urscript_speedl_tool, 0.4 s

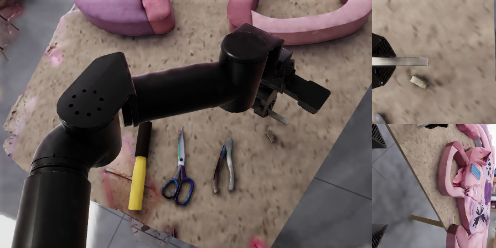R 456 542 85, -24 59 77, 96 0 29, 103. L 36 801 333, 0 100 -1, -61 -1 -79, 13. Camera 858, -20 92 35, 98 21 0

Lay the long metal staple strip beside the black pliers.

speedl(in_tool([0.000, 0.000, 0.000, 0.00, 0.00, 0.00]), a=5) # right
rq_move(0) # right
speedl(in_tool([0.001, 0.001, 0.001, 0.00, 0.00, 0.00]), a=5) # left
rq_move(255) # left
